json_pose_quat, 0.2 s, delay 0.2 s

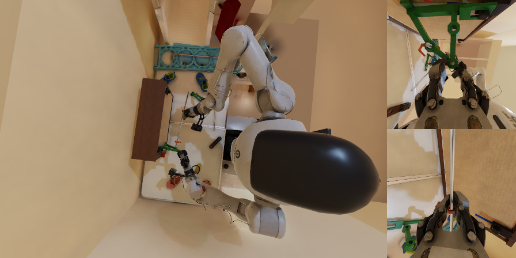R 401 -170 204, 69 32 -65, 69 -4 72, 7. L 387 59 243, 49 -87 -3, 8 1 100, 25. Camera 323 -55 1189, 1 -4 -100, -99 -12 0
{"right": {"position": [0.401, -0.170, 0.204], "rotation": [0.165, 0.610, 0.673, 0.385], "gripper": 0.007}, "left": {"position": [0.387, 0.059, 0.243], "rotation": [0.680, 0.687, 0.206, 0.151], "gripper": 0.025}}

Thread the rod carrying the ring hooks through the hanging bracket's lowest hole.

{"right": {"position": [0.401, -0.170, 0.196], "rotation": [0.154, 0.612, 0.665, 0.399], "gripper": 0.000}, "left": {"position": [0.386, 0.059, 0.243], "gripper": 0.012}}
